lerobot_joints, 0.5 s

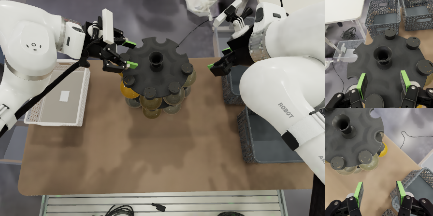R joints -9 -2 25 -106 19 130 -37, 624 -178 320, 34 34 -88, 72 -69 1, 65. L joints -4 17 -10 -90 -55 117 96, 662 81 298, 8 -81 -59, -100 -8 -3, 64. Camera 292 -5 862, 32 0 -95, -1 -100 0
{"right_j1.pos": -8.9, "right_j2.pos": -2.5, "right_j3.pos": 25.0, "right_j4.pos": -106.2, "right_j5.pos": 18.6, "right_j6.pos": 130.1, "right_j7.pos": -37.1, "right_grip.pos": 76, "left_j1.pos": -4.3, "left_j2.pos": 16.8, "left_j3.pos": -9.6, "left_j4.pos": -90.2, "left_j5.pos": -54.7, "left_j6.pos": 117.0, "left_j7.pos": 96.1, "left_grip.pos": 75}

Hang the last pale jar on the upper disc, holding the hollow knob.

{"right_j1.pos": -8.9, "right_j2.pos": -2.7, "right_j3.pos": 24.9, "right_j4.pos": -106.5, "right_j5.pos": 19.2, "right_j6.pos": 130.1, "right_j7.pos": -37.6, "right_grip.pos": 76, "left_j1.pos": -2.9, "left_j2.pos": 15.3, "left_j3.pos": -8.9, "left_j4.pos": -89.6, "left_j5.pos": -54.2, "left_j6.pos": 114.0, "left_j7.pos": 95.4, "left_grip.pos": 76}
